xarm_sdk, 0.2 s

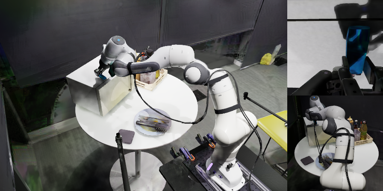R 767 399 287, 51 23 -83, -45 89 -3, 26. Camera -372 732 1031, 67 -39 -63, -50 -86 0
arm.set_servo_cartesian([767.3, 399.3, 286.5, -177.8, 33.8, -152.0])
arm.set_gripper_position(253)

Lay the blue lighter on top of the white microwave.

arm.set_servo_cartesian([772.4, 407.2, 293.4, -180.0, 33.0, -152.3])
arm.set_gripper_position(4)
